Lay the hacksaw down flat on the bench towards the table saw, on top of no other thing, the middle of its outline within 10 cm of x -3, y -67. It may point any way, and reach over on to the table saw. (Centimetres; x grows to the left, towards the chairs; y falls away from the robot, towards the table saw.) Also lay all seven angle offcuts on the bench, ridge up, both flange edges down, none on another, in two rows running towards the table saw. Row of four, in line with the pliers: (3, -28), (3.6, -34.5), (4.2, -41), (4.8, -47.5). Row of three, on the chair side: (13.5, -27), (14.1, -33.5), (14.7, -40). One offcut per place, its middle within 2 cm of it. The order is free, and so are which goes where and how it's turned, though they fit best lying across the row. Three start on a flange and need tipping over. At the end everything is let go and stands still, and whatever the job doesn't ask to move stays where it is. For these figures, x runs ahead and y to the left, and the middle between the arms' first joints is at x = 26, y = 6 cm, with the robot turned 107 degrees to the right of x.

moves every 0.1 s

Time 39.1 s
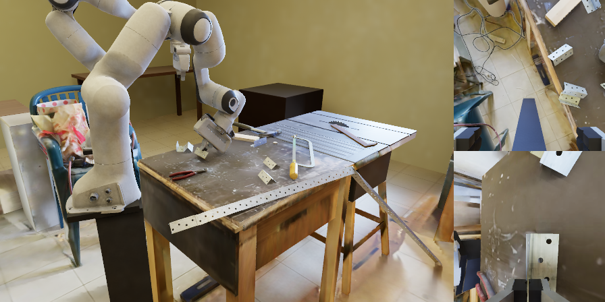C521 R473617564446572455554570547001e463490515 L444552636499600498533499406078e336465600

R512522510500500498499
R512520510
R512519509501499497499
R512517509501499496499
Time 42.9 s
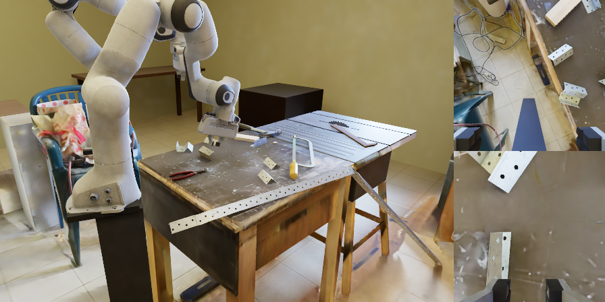C521 R485614575476596483571529564038e456481511 L444552636499600498533499406078e336465600

R491487483508501486520
R490490482505501489500
R492493485504501491500
R494495488504502491500
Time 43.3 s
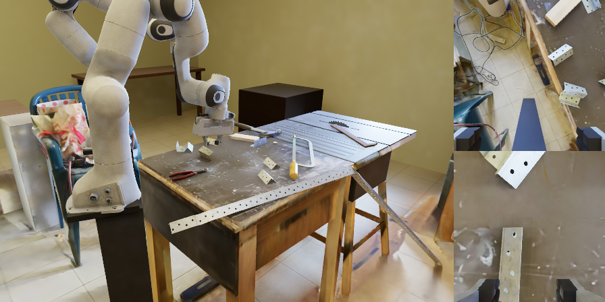C521 R482612570487599492574516566046e450475507 L444552636499600498533499406078e336465600

R495497488504502492500
R496497488504502492500
R498496490502501494500
R500496490503502493500
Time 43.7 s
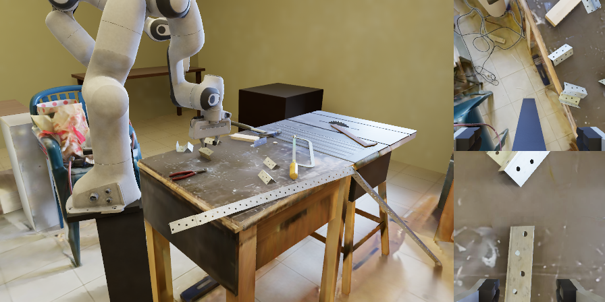C521 R481613568492600497574508566046e448473505 L444552636499600498533499406078e336465600

R500496491504502492500
R501496493503502493500
R500497494501502495500
R501496497499501497500
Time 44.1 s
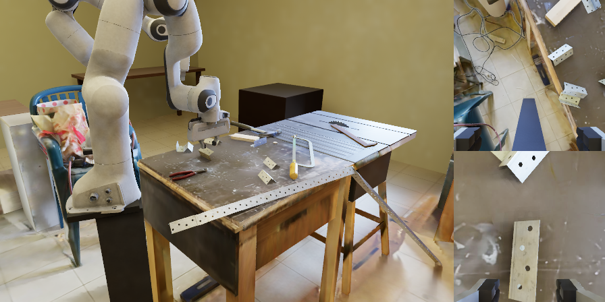C521 R480612566497600502575501566046e447472504 L444552636499600498533499406078e336465600

R502496500498501498500
R502496501498501498500
R502497501498501498500
R502497500
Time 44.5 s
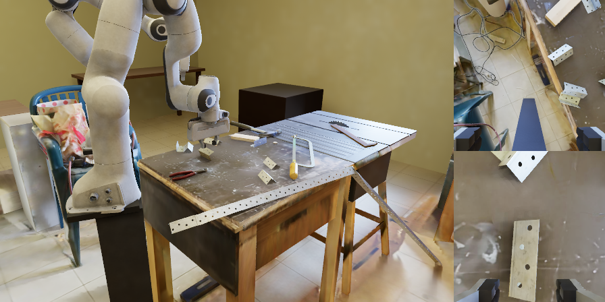C521 R480612566499600502575500566046e446472504 L444552636499600498533499406078e336465600

R501498500
hold
hold
hold
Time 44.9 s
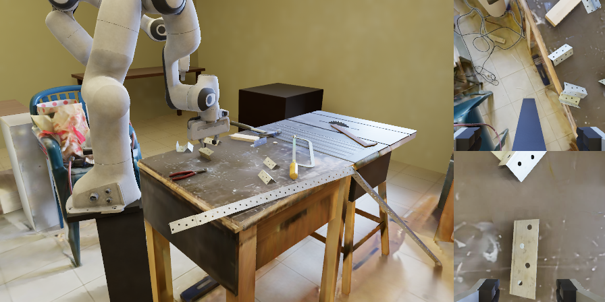C521 R480611566500600501575500566046e445471504 L444552636499600498533499406078e336465600

hold
hold
hold
R501501502500500500518
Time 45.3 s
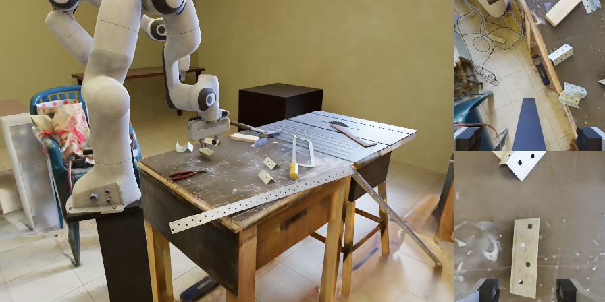C521 R481611566500600500575500566050e445471504 L444552636499600498533499406078e336465600

R501501502500500500518
R500507503500500500511
R499513503
R498521505
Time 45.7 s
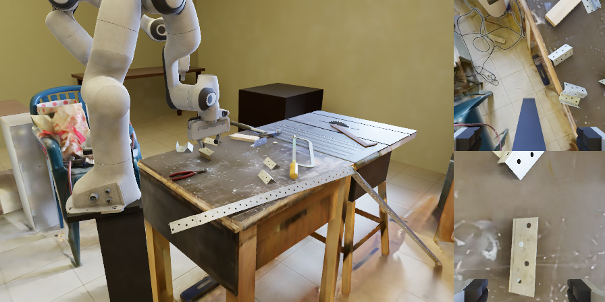C521 R481611566501600499575500566064e445471505 L444552636499600498533499406078e336465600

R497528507
R497532510
R498533511
R501528512502501502500
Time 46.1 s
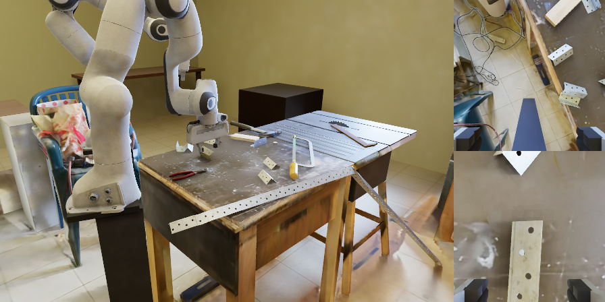C521 R480617567501600498575500566064e447474508 L444552636499600498533499406078e336465600

R505521512502501502500
R507515513
R509511513
R509510512
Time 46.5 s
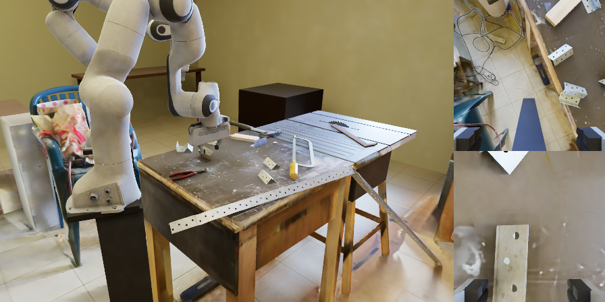C521 R482619569501600499576500565064e450476510 L444552636499600498533499406078e336465600

R508510510
R506511508
R503511506
R502511504
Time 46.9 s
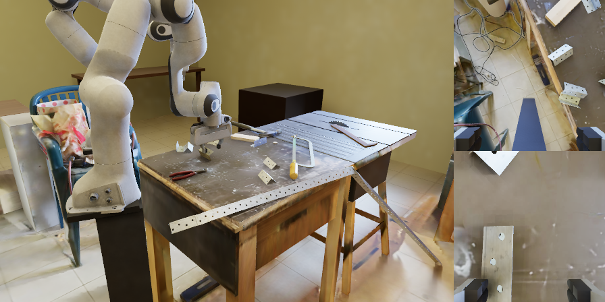C521 R483618571501600499576499565064e450477511 L444552636499600498533499406078e336465600

R501511503
R500511503
R500511502
R500511502
R499511502
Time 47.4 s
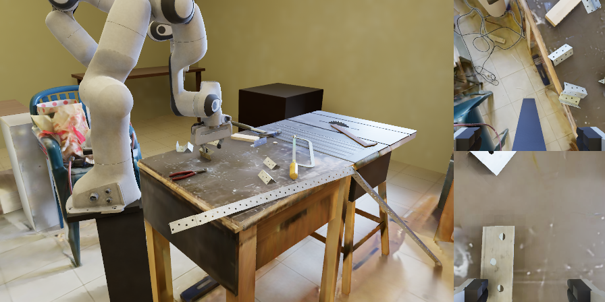C521 R484618571502600500576499565064e450477511 L444552636499600498533499406078e336465600

R499511501
R498511500
R498511500
R498511500
R498511500
R499510501
R500510502
R502510503
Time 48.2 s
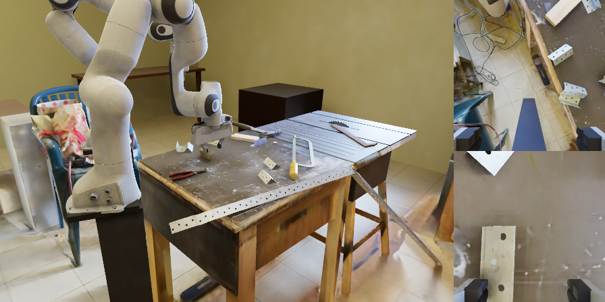C521 R484618572502600500576499565064e451477511 L444552636499600498533499406078e336465600

R503509504
R504508505
R504507505
R504506505
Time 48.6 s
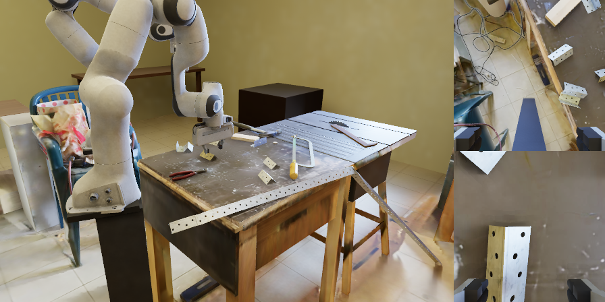C521 R485619573501600499576500565064e452478512 L444552636499600498533499406078e336465600

R505503505
R504501504
R502500503
R501496502
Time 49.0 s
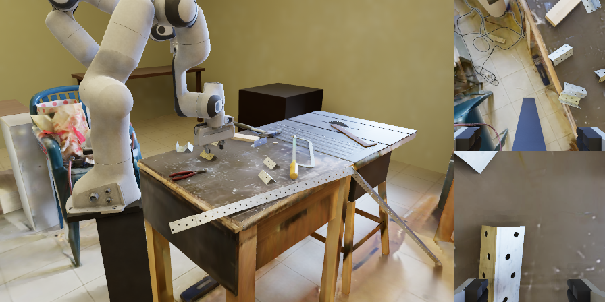C521 R487620574501600499576500564064e453479512 L444552636499600498533499406078e336465600

R500493501
R499483501
R499474501
R494471495501499501484
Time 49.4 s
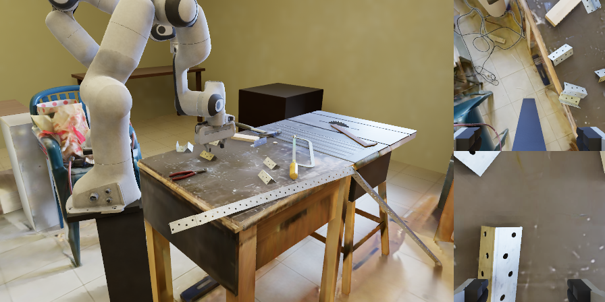C521 R487618575500600499576500565058e453479511 L444552636499600498533499406078e336465600

R490470489501499501484
R486476484
R483482480501500501510
R483487480
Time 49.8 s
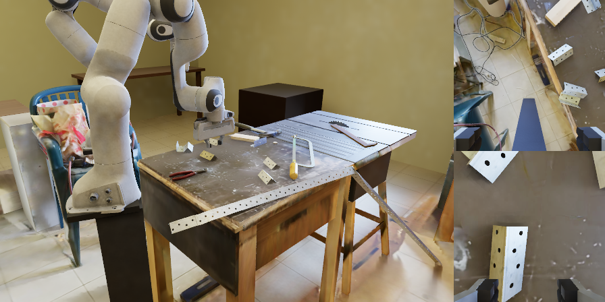C521 R486614573500600500575500566048e450476508 L444552636499600498533499406078e336465600

R485489482
R486489484
R487489485
R489489488
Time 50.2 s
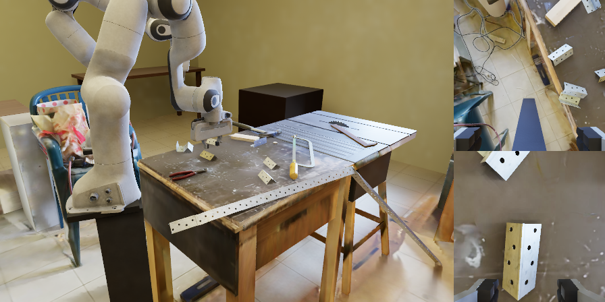C521 R483614570499600499576501566048e449474507 L444552636499600498533499406078e336465600

R490489489
R491489490
R492490491
R493490492
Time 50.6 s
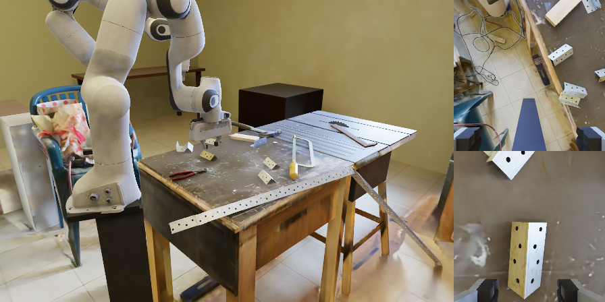C521 R482614569499600499576501566048e448474506 L444552636499600498533499406078e336465600

R494490493
R494490494
R494490494
R495490494
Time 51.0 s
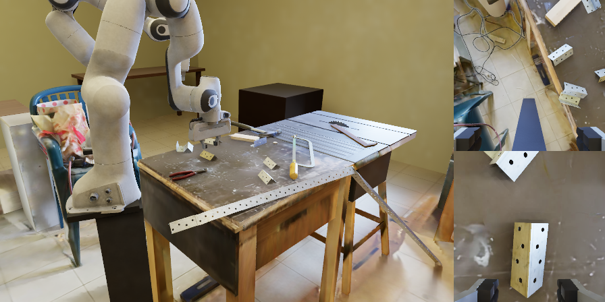C521 R481613568499600500576501565048e447473506 L444552636499600498533499406078e336465600

R496492495
R498495497
hold
R500502501
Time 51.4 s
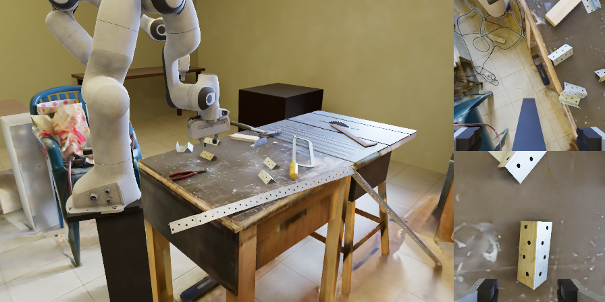C521 R481611566500600501576500565048e445471504 L444552636499600498533499406078e336465600

R501503502
R501503503
R501503503
R501503503
R501503503
R501503503
R501503503
R501503503
R501503503
R501503502
R500503502
R500502501
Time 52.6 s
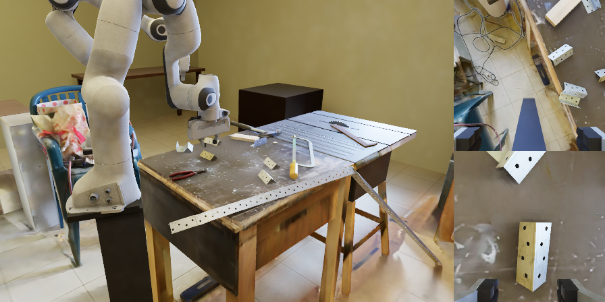C521 R481611567499600501576500565048e445471504 L444552636499600498533499406078e336465600

hold
hold
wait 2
R498503507499504499500
R496506515499508499500
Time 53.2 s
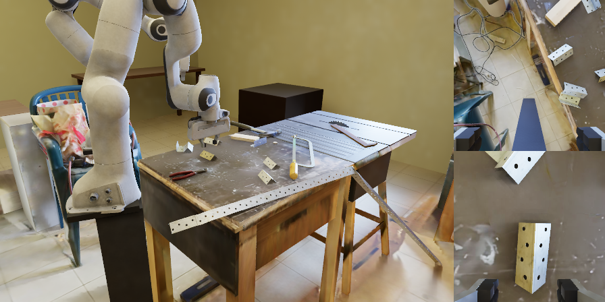C521 R481612568499600501576500565048e446472505 L444552636499600498533499406078e336465600

R496517516499508499500
R497528512499506499500
R500536506499504499500
R503539501
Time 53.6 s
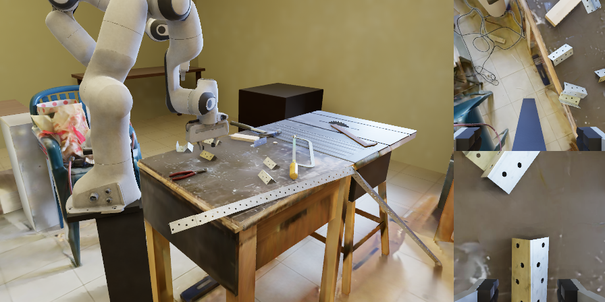C521 R479616571499600501579500561048e448475509 L444552636499600498533499406078e336465600

R504531500
R505521500
R504510501
R504502501
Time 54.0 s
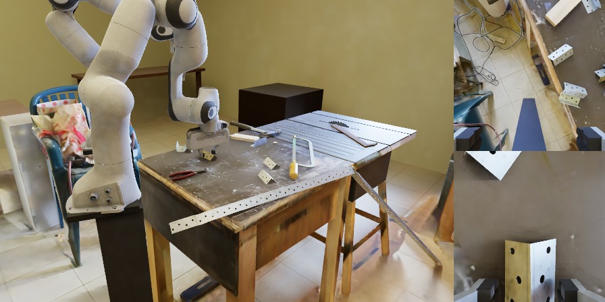C521 R479625571497600501580502560048e453480514 L444552636499600498533499406078e336465600

R504499501499500497500
R503498500499500497500
R503499499499500497500
R502499499
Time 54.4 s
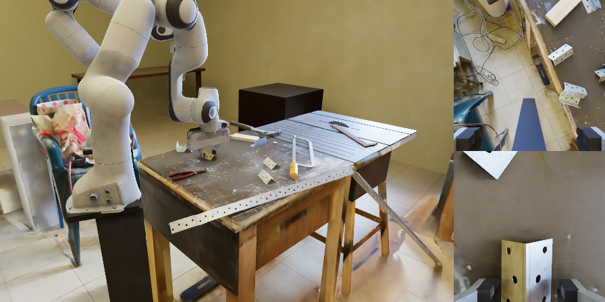C521 R479625572499600501580501560048e453480514 L444552636499600498533499406078e336465600

hold
hold
hold
hold
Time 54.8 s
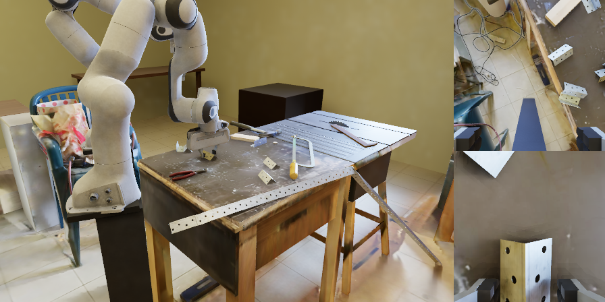C521 R480625572500600500580500560048e452480514 L444552636499600498533499406078e336465600

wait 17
R499500498
R499500498500500500481
R499501498500500500481
R499501498500500500493
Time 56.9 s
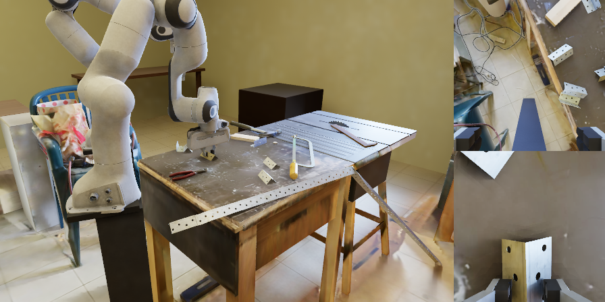C521 R480624572500600500580500560025e452480514 L444552636499600498533499406078e336465600

R499502498
R499503499
R500502500
R500502500
R500508500
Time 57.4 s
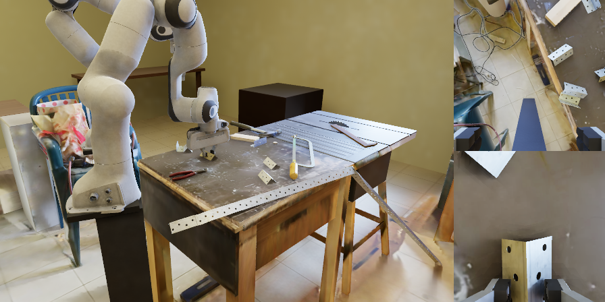C521 R480624571500600500580500560027e452480514 L444552636499600498533499406078e336465600

R500511500
R499514500
R499517500
R498517499
